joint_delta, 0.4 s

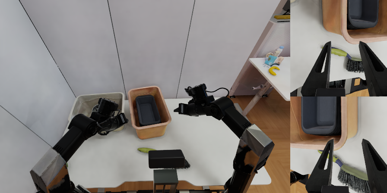R joints 28 104 -114 58 8 30, 348 -123 244, 50 42 -76, 13 -90 -42, 42. L joints -30 89 -97 56 -1 -48, 290 160 245, 53 -35 -77, 15 -86 49, 41. Camera -83 43 815, 69 1 -72, -2 -100 -3

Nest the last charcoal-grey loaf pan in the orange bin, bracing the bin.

R483480517512518493501 L499493495504501499501
